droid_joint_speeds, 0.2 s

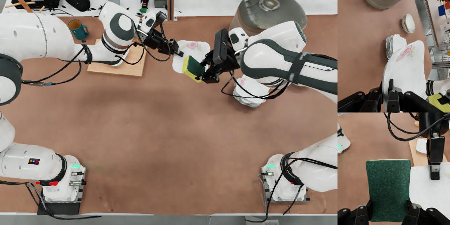R joints 34 -23 10 -145 59 147 -80, 342 -103 350, 12 69 -72, 99 -16 0, 54. L joints -6 22 -38 -108 -59 141 30, 468 -34 294, -14 -82 -56, -36 -48 80, 10. Camera -92 7 1032, 36 1 -93, 0 -100 -1

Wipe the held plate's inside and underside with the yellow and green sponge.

[0.05, 0.18, 0.01, 0.05, 0.15, 0.11, -0.16, 0.85, 0.00, 0.00, 0.00, 0.00, 0.00, 0.00, 0.00, 1.00]
